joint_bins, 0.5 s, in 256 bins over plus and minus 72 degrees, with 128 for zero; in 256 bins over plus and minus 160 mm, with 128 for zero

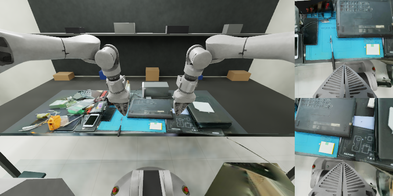R joints 19 -47 -107 -93 163 -45 -62, 305 -149 163, 20 7 -98, 8 -99 -5, 0. L joints -18 47 105 -93 -162 46 63, 306 151 164, 20 -7 -98, -9 -99 5, 0. Base. Camera -238 26 580, 87 -1 -50, -1 -100 0

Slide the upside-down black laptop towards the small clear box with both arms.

128 128 128 128 128 128 128 0 128 128 128 128 128 128 128 0 147 121 128
